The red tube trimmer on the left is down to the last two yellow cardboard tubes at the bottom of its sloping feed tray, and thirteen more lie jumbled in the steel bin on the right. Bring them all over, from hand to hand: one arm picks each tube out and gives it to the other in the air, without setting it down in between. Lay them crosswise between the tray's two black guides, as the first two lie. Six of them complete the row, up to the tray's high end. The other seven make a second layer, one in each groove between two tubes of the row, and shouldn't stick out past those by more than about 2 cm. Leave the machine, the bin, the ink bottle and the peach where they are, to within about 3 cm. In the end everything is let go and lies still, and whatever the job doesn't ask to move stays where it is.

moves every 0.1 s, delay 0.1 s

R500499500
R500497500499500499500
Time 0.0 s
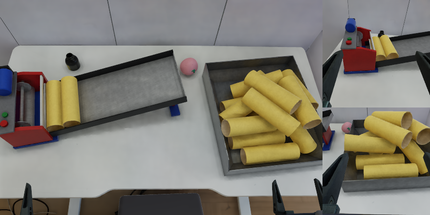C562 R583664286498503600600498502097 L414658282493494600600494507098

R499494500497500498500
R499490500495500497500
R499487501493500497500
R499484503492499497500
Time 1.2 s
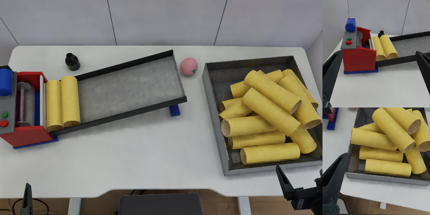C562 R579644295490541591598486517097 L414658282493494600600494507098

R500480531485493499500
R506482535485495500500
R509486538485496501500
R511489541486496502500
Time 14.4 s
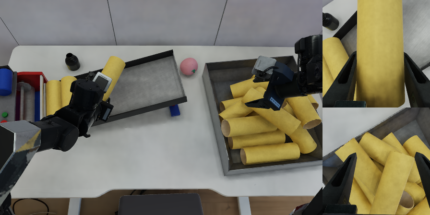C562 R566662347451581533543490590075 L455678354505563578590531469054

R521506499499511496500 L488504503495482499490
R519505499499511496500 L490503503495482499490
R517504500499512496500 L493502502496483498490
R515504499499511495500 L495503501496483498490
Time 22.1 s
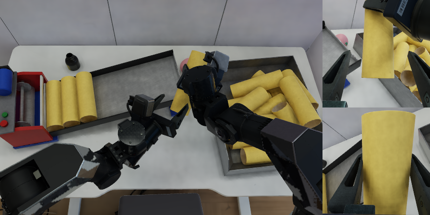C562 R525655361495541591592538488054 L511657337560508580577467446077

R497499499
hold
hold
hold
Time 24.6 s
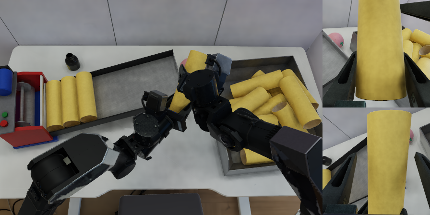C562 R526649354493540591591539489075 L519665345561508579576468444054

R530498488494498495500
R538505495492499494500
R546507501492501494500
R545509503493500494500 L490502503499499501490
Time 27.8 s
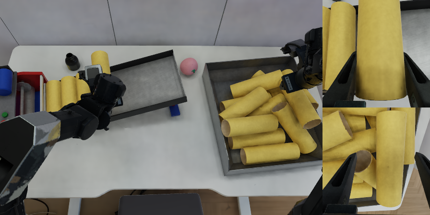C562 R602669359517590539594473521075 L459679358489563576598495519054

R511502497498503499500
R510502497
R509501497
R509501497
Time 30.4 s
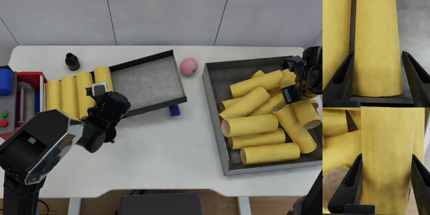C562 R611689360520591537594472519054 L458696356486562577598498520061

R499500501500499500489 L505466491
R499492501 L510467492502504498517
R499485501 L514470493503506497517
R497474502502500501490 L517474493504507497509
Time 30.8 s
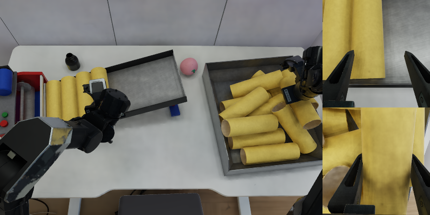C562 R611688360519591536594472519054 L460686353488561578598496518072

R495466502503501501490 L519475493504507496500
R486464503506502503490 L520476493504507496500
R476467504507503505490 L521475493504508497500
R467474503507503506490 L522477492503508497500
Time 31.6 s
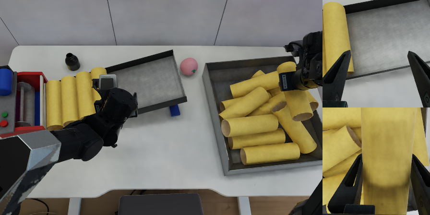C562 R596670360512587547599485503054 L475668349508553584599487498077

R455489502508501507490 L525480492504508496500
R455489502508501506490 L526481492504508497500
R455489501508501506490 L526482492504507497500
R455489502508500506490 L528484491504508496500
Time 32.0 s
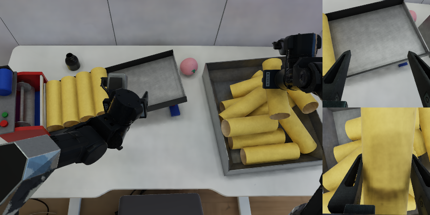C562 R583667361506584554600495496054 L483663347517549586598484490077

R456489501508501506490 L528486491504508496500
R456489501508502506490 L529489491504508497500
R455489500508501506490 L529491491504508497500
R455489500508501506490 L530494491503508497500
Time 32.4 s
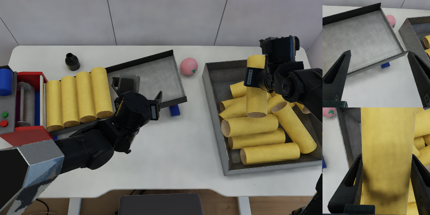C562 R570664361502578562599506490054 L493657344527543586596480480077

R455490499508501506490 L530496491503507497500
R456490499508501507490 L530497490504507497500
R458490499508501507490 L530499490504508497500
R463490499508501506490 L527501491503508497500
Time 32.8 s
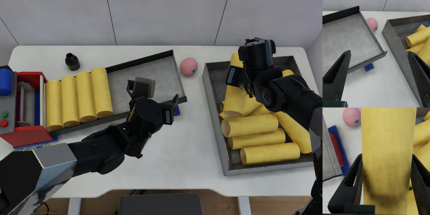C562 R556661362499572570597517484054 L504656341537537585592477470077

R466491498508501506490 L525502492503508498500
R471493498508502507490 L521502493504507498500
R475494497508502507490 L518502493504507497500
R479495497507502506490 L514502494503507497500
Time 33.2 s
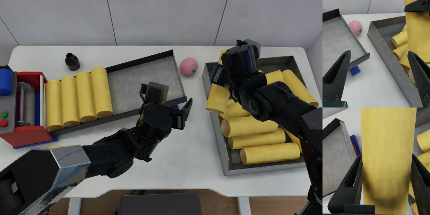C562 R546658362497563577593530480054 L514655339548529583587474459077

R480494497507502506490 L512504495503507498500
R482494497508502507490 L510504496503507498500
R483495496508502507490 L508505496503507498500
R484496496508502507490 L506504496503507498500
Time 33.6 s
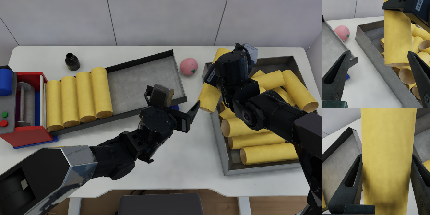C562 R543657362496555583588541477054 L519655338557523579582473449077

R484496497508502506490 L506504497503507498500
R485496496506501504490 L505503499502505499500
R484496496504499503490 L505504499
R487497497502499502490 L503502499
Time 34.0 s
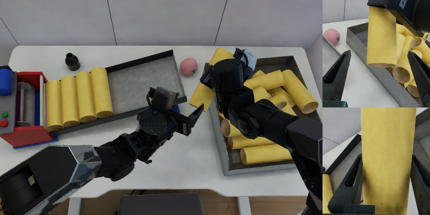C562 R540657362497549587585548477054 L521656337562520576578472443077

R490498497 L502501499
R491498497
R491498496
R491499496
R491499497
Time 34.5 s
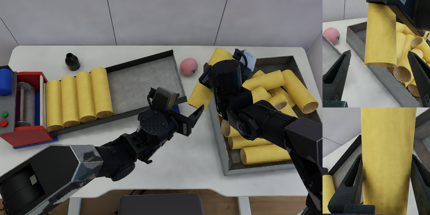C562 R539656362496548588584549477054 L521657337562520576578473443077

R494499498
R497499499
R498500499
hold
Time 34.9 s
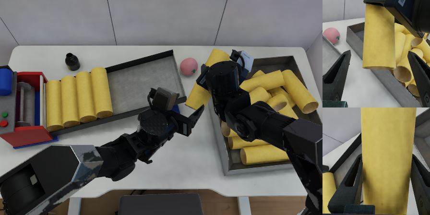C562 R538656361495548588584549478054 L521657337562520575578473443077

hold
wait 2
L504505503501501500500
L509509506
L511514509
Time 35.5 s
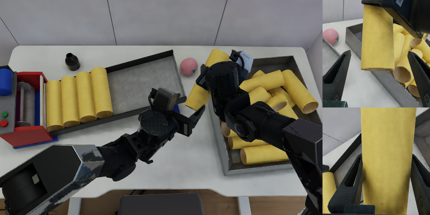C562 R537656361495548588584549478054 L522658337563520575577473442077

L512512511500501500500
L511510511
L510510511
L507507509500500499492
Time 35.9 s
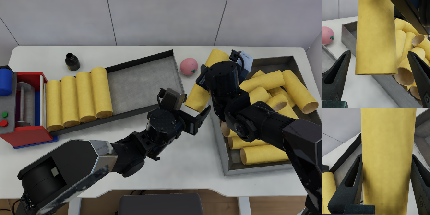C562 R537656361495548588584549478054 L527663340564520574576474441077

L505504508500500499492
L502501506500499500468
L500500504500499500471
L500498502500500499484
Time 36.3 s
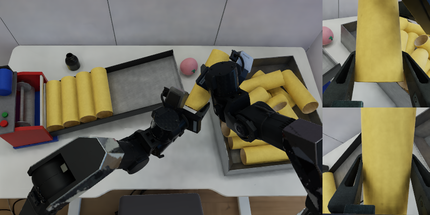C562 R538656361496548588584549477054 L529665343564520574577474441054

L500498501500500499488
L500498501500500499488
L500498501500500499488
R500499500500499500523 L500498501
R500499500500499500523 L500498501
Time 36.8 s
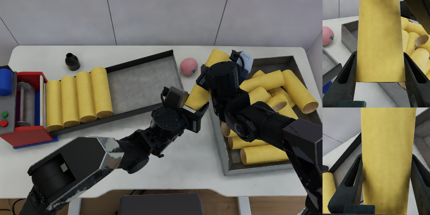C562 R538656361496548588584549477057 L529665343564520574577474441054

R502494493500500500515
R504488487
R504484481
R505485479500499499500
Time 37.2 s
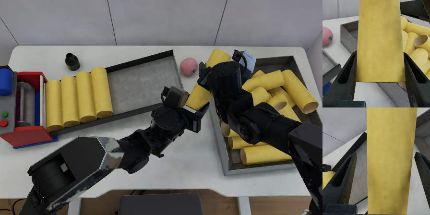C562 R538653359495547588584550479075 L529665343564520574576474441054

R508493480499494494500
R510498481499490490500
R513504483498489488500
R516506485498488487500
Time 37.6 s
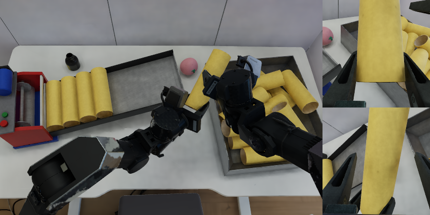C562 R539650351490548587591540489075 L529665343564520574576474441054

R520509488498489487500 L491502502499498501490
R523510490499490487500 L482504505498497502490
R522510490499489487500 L474507507497494503490
R522511490499489487500 L470506508496492504490
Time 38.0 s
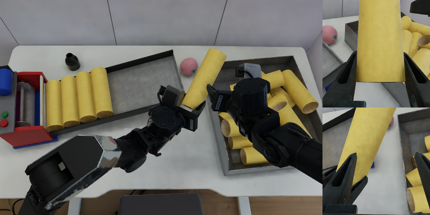C562 R544654345481552583598518511075 L524666345561522576579474445054

R522511491499490487500 L471506507496492504490
R522512491498490487500 L471506507495492504490
R521512491498489487500 L470508507495491505490
R521513491498489487500 L470507507495491505490
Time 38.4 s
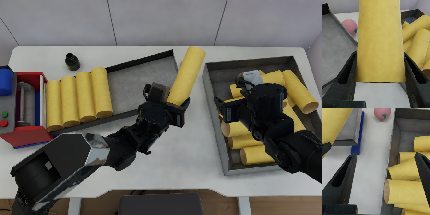C562 R549658341475556579595499531075 L513668348550530581586475456054

R521514491498490487500 L471507507495492504490
R521514491498490487500 L471506507496492504490
R521514490498490487500 L470507507496491505490
R521514490497490487500 L470507507495491505490
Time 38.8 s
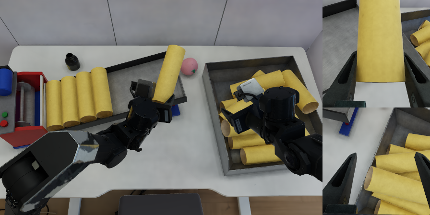C562 R553662338472561574587483547075 L503670350540536584591477466054

R521513490497489487500 L470507507495491504490
R520513491498490487500 L470506507495491504490
R520513490498490487500 L470507506495492505490
R519514489498489487500 L470506506495492505490
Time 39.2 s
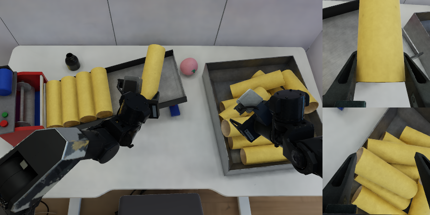C562 R558667334471567568570466563075 L492673353528543586596480479054

R520513490498490487500 L473505506496491504490
R520514490497490487500 L476505505496491504490
R518512491497490487500 L481505504495491504490
R517511491498490487500 L484502504496491504490
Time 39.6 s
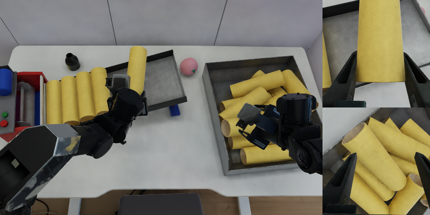C562 R564672330473574561545453576075 L480676355512552585599485495054

R515509493498489487500 L488501503496492504490
R513509494497489487500 L489502502495492504490
R512508495497489487500 L491502502496492504490
R511506497498489487500 L492502502496492504490
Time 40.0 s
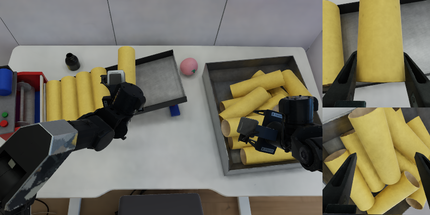C562 R567676327476580555518448583075 L476675356500556583599489507054

R511505497498490487500 L493504501495492505490
R510505497498490487500 L494503501495492505490
R509505497498493490500 L496502501497495503490
R508505497498496494500 L495502501498497502490
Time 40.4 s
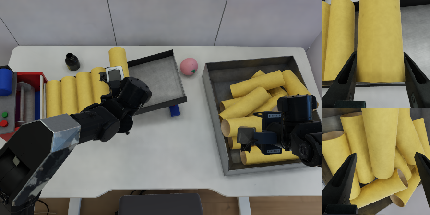C562 R569677326481583552498447585075 L473676357489560579598494517054

R506504498499498497500 L496502500498498502490
R505503498 L498501500
R505502499
R505501499 L499502499
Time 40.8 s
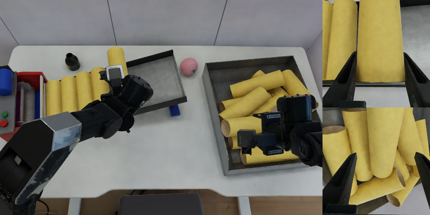C562 R569678326482584551492447585075 L472676357487561578598496519054

R505501499 L499502499
R505501499 L499502499
R505501500 L499502499
R503501500
hold
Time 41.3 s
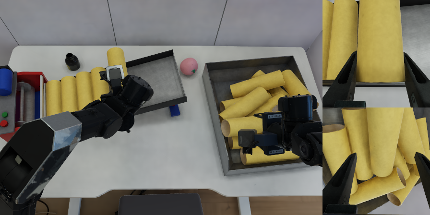C562 R570678326483584551493447585075 L472676357487561578598496520054

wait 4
R502507505 L500510499501500500490
R504514509 L501520499
R504520511 L501532497501500501490
R504521512 L501536497501501501490
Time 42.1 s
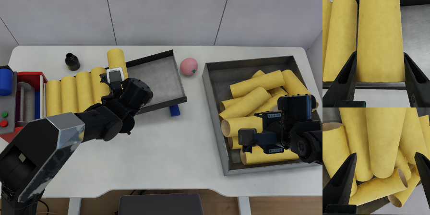C562 R572681328484584551493447585075 L472680357487559579598495520054

R502521513 L502532497
R499522512 L501527498
R497522512 L502519499
R495522511 L502515499
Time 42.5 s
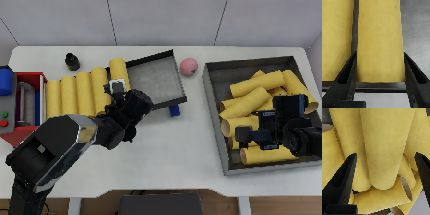C562 R573691334485585551493447585075 L472692357486559580598495520054

R495517509 L502508499500500500514
R494513506 L502503498500500500507
R494506504500499500466 L502501499
R495502501500499500466 L502500499
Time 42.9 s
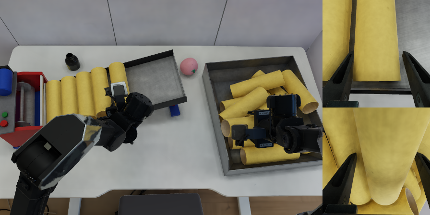C562 R573696337485585551494448585068 L472694357486559580598496520062

R495500500500498501480 L502491496
R495500500500498501488 L502481493
R495499500500499500488 L503472491
R495499500500499500489 L505467491
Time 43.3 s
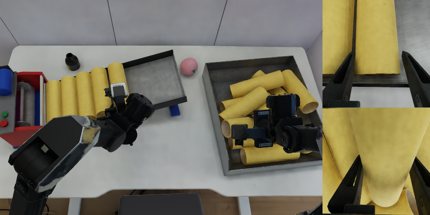C562 R573696337485585551494448585054 L472691354485560578598498521061

R493493498 L511470491504501498517
R491486496 L516475490505501498517
R488478493500500501490 L520481488504502498509
R486470496501501502490 L522483488505502497500
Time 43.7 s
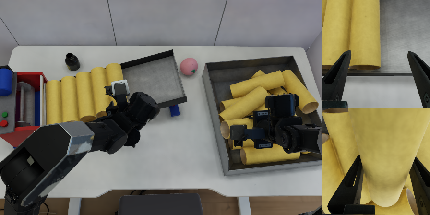C562 R570693335484586549495450587054 L477681351486556582598495520077

R483468501499505504490 L523484489505501497500
R480469505498509506490 L523485489505501497500
R477472509497510507490 L524486489505502497500
R475475511496510508490 L524488489505502497500
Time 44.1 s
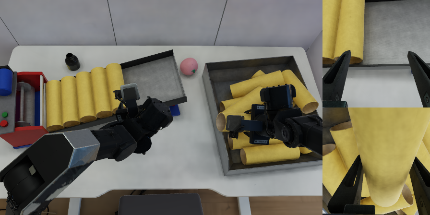C562 R565684335484587547509454588054 L484676347489551585598490519077

R474477514496511508490 L525489489505501497500
R474480514496511508490 L525489488505501498500
R473482515496511508490 L525491488505501498500
R473483516496511508490 L525492488505501498500
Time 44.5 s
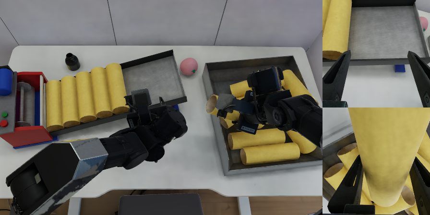C562 R555675339481588543533465587054 L494670343491543590597484518077

R473484517495510508490 L526491489504502498500
R474484517495511508490 L526491489504502498500
R473484517496511508490 L525490489505501497500
R473484516496511508490 L525491489505501497500
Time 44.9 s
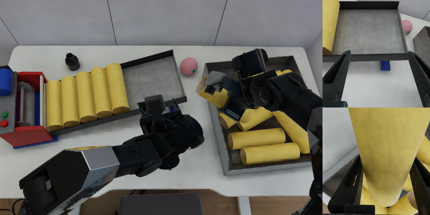C562 R547670345480590540551475583054 L502666340493538592597480516077

R475486514495511509490 L525492489505501498500
R478488512495511509490 L525492488504501498500
R482490510495511509490 L525492488504502498500
R484491508496511509490 L525491489505502498500
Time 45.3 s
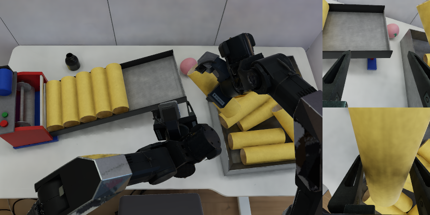C562 R538665350475590536569491571054 L512662336494531595596476514077

R486492507496511508490 L526491490505501497500
R487493505495511508490 L527492490505501497500
R489494504495511509490 L525493492505501498500
R491495503495511509490 L524494494505501498500
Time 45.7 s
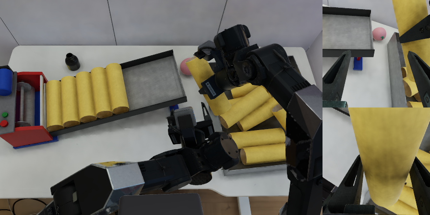C562 R534663353471589534582505558054 L521659333496524597595471511077

R492496502495511509490 L521496497505501498500
R493496503495512508490 L518498498505501498500
R495496504497509506490 L514499500504501498500
R494495504498505504490 L512500501504501497500
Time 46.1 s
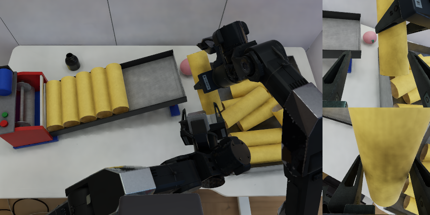C562 R532662353467589532588517544054 L528657332497518598595469509077

R496496502499502502490 L509500502505501497500
R498497501 L507502503505501498500
R498498499 L505505503505500498500
R498498499 L504507504505500499500
